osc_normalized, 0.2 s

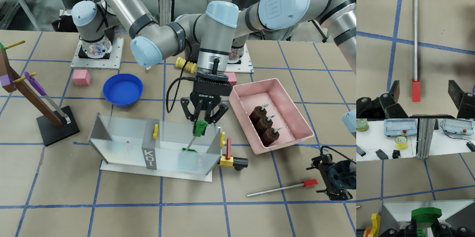R 624 104 295, 63 -11 -77, -12 -99 4, 23. L 728 541 114, -9 -7 -99, -98 -18 10, 74. Camera 874 6 796, -50 7 -87, 2 100 7

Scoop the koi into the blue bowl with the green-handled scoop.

[0.005, 0.052, 0.003, 0.000, 0.000, 0.000, 0.99, 0.000, 0.000, 0.000, 0.000, 0.000, 0.000, -0.70]
